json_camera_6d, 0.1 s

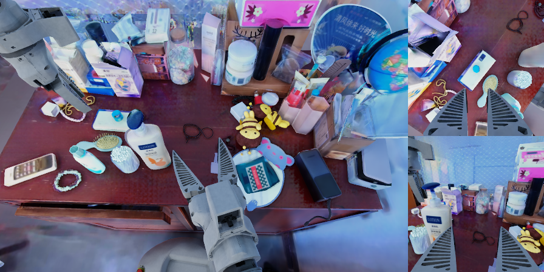R -13 33 468, -27 -67 69, 96 -26 13, 96. L -313 -90 527, 9 43 90, 55 73 -40, 45. Base. Camera 567, -1 -48 -88
{"right": {"position": [-0.013, 0.033, 0.468], "rotation": [-0.094, -0.697, -0.711, 0.958, -0.259, 0.127], "gripper": 0.096}, "left": {"position": [-0.313, -0.090, 0.527], "rotation": [0.832, -0.527, 0.174, 0.549, 0.732, -0.404], "gripper": 0.045}, "base": [0.000, 0.000, 0.000]}

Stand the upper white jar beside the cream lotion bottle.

{"right": {"position": [0.013, -0.004, 0.479], "rotation": [-0.076, -0.731, -0.678, 0.981, -0.176, 0.080], "gripper": 0.097}, "left": {"position": [-0.313, -0.090, 0.527], "rotation": [0.832, -0.527, 0.173, 0.548, 0.732, -0.404], "gripper": 0.046}, "base": [0.000, 0.000, 0.000]}
